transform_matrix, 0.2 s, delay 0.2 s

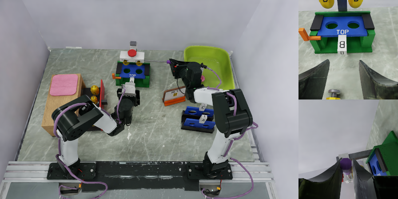R 500 -149 180, 96 20 -21, -22 1 -98, 16. L 372 58 105, 99 -9 -7, -9 -100 1, 53. Camera -178 0 946, 51 -3 -86, -1 -100 4
right matrix: 0.190 -0.220 0.957 0.500 -0.980 0.012 0.197 -0.149 -0.055 -0.975 -0.213 0.180; gripper: 0.016
left matrix: 0.070 -0.087 0.994 0.372 0.000 -0.996 -0.087 0.058 0.998 0.006 -0.070 0.105; gripper: 0.053

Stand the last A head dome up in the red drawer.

right matrix: 0.190 -0.221 0.957 0.500 -0.980 0.010 0.197 -0.149 -0.053 -0.975 -0.214 0.180; gripper: 0.009
left matrix: 0.172 -0.045 0.984 0.317 -0.015 -0.999 -0.043 0.086 0.985 -0.007 -0.173 0.079
